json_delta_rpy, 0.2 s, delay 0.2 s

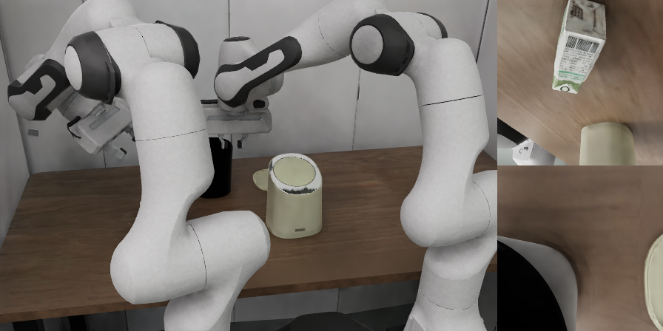R 594 28 127, -1 5 -100, -11 -99 -5, 28. L 513 303 199, -42 -67 -61, 87 -50 -5, 78. Camera -704 366 782, 84 -25 -47, -28 -96 0

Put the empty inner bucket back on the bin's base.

{"right": {"position": {"x": -0.4, "y": 0.3, "z": -0.8}, "rotation": {"roll": 0.0, "pitch": -0.1, "yaw": -0.2}, "grip": 0.33}, "left": {"position": {"x": -0.1, "y": -0.4, "z": -0.6}, "grip": 0.99}}
